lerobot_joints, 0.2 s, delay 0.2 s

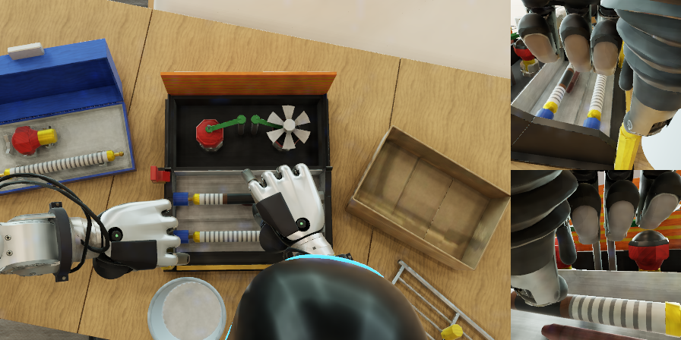R joints -28 -43 38 -21 -69 16 8, 245 19 85, 19 41 -89, -84 -39 -37, 23, tips -11 -87 136, -12 -123 137, 0 -89 87, 13 -92 84, 29 -94 79. L joints -23 58 -21 -12 54 -40 7, 145 118 118, -15 -14 -98, 35 -93 8, 29, tips -8 84 142, -10 125 145, 3 86 87, 16 91 87, 32 92 84. Camera 149 27 879, 16 0 -99, 18 -98 3
{"right_j1.pos": -28.3, "right_j2.pos": -43.4, "right_j3.pos": 37.9, "right_j4.pos": -21.4, "right_j5.pos": -68.5, "right_j6.pos": 16.3, "right_j7.pos": 8.0, "right_grip.pos": 27, "right_thumb_x.pos": -10.9, "right_thumb_y.pos": -87.2, "right_thumb_z.pos": 135.6, "right_index_x.pos": -11.6, "right_index_y.pos": -122.7, "right_index_z.pos": 137.0, "right_middle_x.pos": -0.1, "right_middle_y.pos": -88.7, "right_middle_z.pos": 86.8, "right_ring_x.pos": 13.2, "right_ring_y.pos": -91.7, "right_ring_z.pos": 84.0, "right_little_x.pos": 29.4, "right_little_y.pos": -94.1, "right_little_z.pos": 78.9, "left_j1.pos": -23.0, "left_j2.pos": 57.8, "left_j3.pos": -21.1, "left_j4.pos": -12.2, "left_j5.pos": 54.2, "left_j6.pos": -39.6, "left_j7.pos": 7.3, "left_grip.pos": 33, "left_thumb_x.pos": -7.9, "left_thumb_y.pos": 84.1, "left_thumb_z.pos": 142.5, "left_index_x.pos": -9.5, "left_index_y.pos": 125.3, "left_index_z.pos": 145.3, "left_middle_x.pos": 3.3, "left_middle_y.pos": 85.7, "left_middle_z.pos": 87.4, "left_ring_x.pos": 16.4, "left_ring_y.pos": 91.0, "left_ring_z.pos": 87.2, "left_little_x.pos": 32.0, "left_little_y.pos": 91.9, "left_little_z.pos": 84.0}

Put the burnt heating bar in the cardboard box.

{"right_j1.pos": -28.2, "right_j2.pos": -42.8, "right_j3.pos": 38.8, "right_j4.pos": -22.3, "right_j5.pos": -69.6, "right_j6.pos": 16.3, "right_j7.pos": 8.0, "right_grip.pos": 25, "right_thumb_x.pos": -11.0, "right_thumb_y.pos": -87.0, "right_thumb_z.pos": 135.7, "right_index_x.pos": -11.6, "right_index_y.pos": -123.0, "right_index_z.pos": 137.1, "right_middle_x.pos": -0.1, "right_middle_y.pos": -88.7, "right_middle_z.pos": 86.7, "right_ring_x.pos": 13.2, "right_ring_y.pos": -91.7, "right_ring_z.pos": 84.0, "right_little_x.pos": 29.4, "right_little_y.pos": -94.1, "right_little_z.pos": 78.9, "left_j1.pos": -23.5, "left_j2.pos": 57.3, "left_j3.pos": -22.1, "left_j4.pos": -11.5, "left_j5.pos": 53.7, "left_j6.pos": -40.2, "left_j7.pos": 7.2, "left_grip.pos": 38, "left_thumb_x.pos": -7.7, "left_thumb_y.pos": 84.7, "left_thumb_z.pos": 142.3, "left_index_x.pos": -9.4, "left_index_y.pos": 124.5, "left_index_z.pos": 145.1, "left_middle_x.pos": 3.3, "left_middle_y.pos": 85.7, "left_middle_z.pos": 87.4, "left_ring_x.pos": 16.4, "left_ring_y.pos": 91.0, "left_ring_z.pos": 87.2, "left_little_x.pos": 32.0, "left_little_y.pos": 91.9, "left_little_z.pos": 84.0}
